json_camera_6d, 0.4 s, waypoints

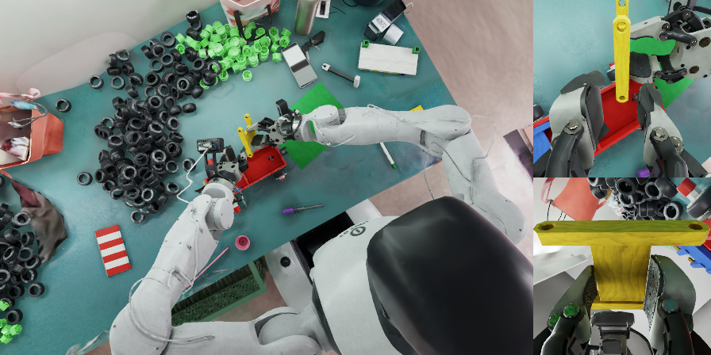R -50 -136 1105, -93 6 36, 29 73 62, 40. L -85 -75 1026, 22 -68 70, 93 -7 -36, 25. Camera 1265, 0 -4 -100
{"right": {"position": [-0.050, -0.136, 1.105], "rotation": [0.231, -0.677, 0.699, 0.285, 0.734, 0.617], "gripper": 0.040}, "left": {"position": [-0.085, -0.075, 1.026], "rotation": [-0.292, -0.728, -0.620, 0.930, -0.066, -0.361], "gripper": 0.025}}

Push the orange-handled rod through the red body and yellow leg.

{"right": {"position": [-0.050, -0.137, 1.105], "rotation": [0.230, -0.679, 0.697, 0.285, 0.732, 0.618], "gripper": 0.000}, "left": {"position": [-0.138, -0.077, 0.981], "rotation": [-0.562, -0.731, -0.387, 0.822, -0.445, -0.355], "gripper": 0.040}}
